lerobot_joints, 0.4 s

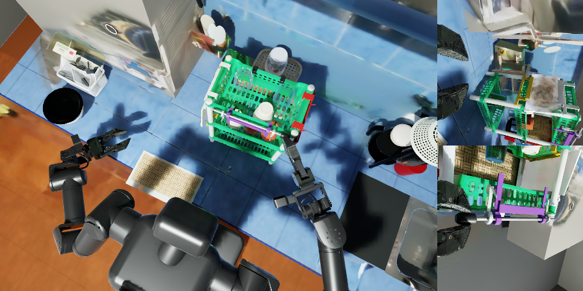R joints -2 -70 5 -122 30 -18 -10, 487 -152 490, 62 76 17, -25 -2 97, 20. L joints 33 18 52 -100 31 5 -76, 283 457 205, 81 -55 -18, -54 -83 11, 38. Camera 124 -81 1435, 24 12 -96, 46 -89 0
{"right_j1.pos": -1.8, "right_j2.pos": -69.5, "right_j3.pos": 4.6, "right_j4.pos": -121.5, "right_j5.pos": 30.3, "right_j6.pos": -18.1, "right_j7.pos": -9.9, "right_grip.pos": 21, "left_j1.pos": 33.5, "left_j2.pos": 17.8, "left_j3.pos": 51.7, "left_j4.pos": -100.3, "left_j5.pos": 30.8, "left_j6.pos": 5.0, "left_j7.pos": -76.4, "left_grip.pos": 40}

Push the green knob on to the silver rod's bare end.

{"right_j1.pos": -1.8, "right_j2.pos": -69.5, "right_j3.pos": 4.6, "right_j4.pos": -121.5, "right_j5.pos": 30.3, "right_j6.pos": -18.1, "right_j7.pos": -9.9, "right_grip.pos": 0, "left_j1.pos": 43.2, "left_j2.pos": 12.6, "left_j3.pos": 55.2, "left_j4.pos": -106.8, "left_j5.pos": 30.3, "left_j6.pos": 17.7, "left_j7.pos": -57.7, "left_grip.pos": 41}
